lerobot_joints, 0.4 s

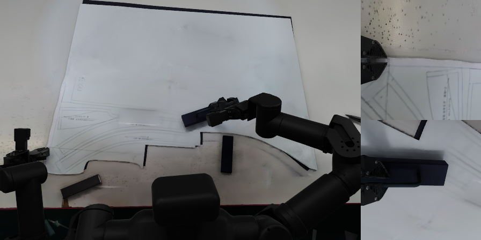R joints 71 -122 -54 -115 -23 21 26, 508 -139 82, 37 39 -84, 82 29 49, 9. L joints 15 40 34 -121 -3 84 -55, 346 545 29, 50 -3 -87, -4 -100 0, 9. Camera -10 14 1257, 37 -2 -93, -2 -100 1
{"right_j1.pos": 71.2, "right_j2.pos": -122.5, "right_j3.pos": -53.8, "right_j4.pos": -115.4, "right_j5.pos": -23.0, "right_j6.pos": 20.7, "right_j7.pos": 26.3, "right_grip.pos": 9, "left_j1.pos": 14.8, "left_j2.pos": 40.2, "left_j3.pos": 34.5, "left_j4.pos": -121.0, "left_j5.pos": -2.5, "left_j6.pos": 83.6, "left_j7.pos": -54.8, "left_grip.pos": 8}

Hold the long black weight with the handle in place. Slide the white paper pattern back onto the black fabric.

{"right_j1.pos": 70.1, "right_j2.pos": -122.4, "right_j3.pos": -55.2, "right_j4.pos": -115.5, "right_j5.pos": -22.8, "right_j6.pos": 20.2, "right_j7.pos": 25.3, "right_grip.pos": 0, "left_j1.pos": 12.1, "left_j2.pos": 40.5, "left_j3.pos": 31.7, "left_j4.pos": -121.1, "left_j5.pos": -2.5, "left_j6.pos": 85.3, "left_j7.pos": -53.7, "left_grip.pos": 0}
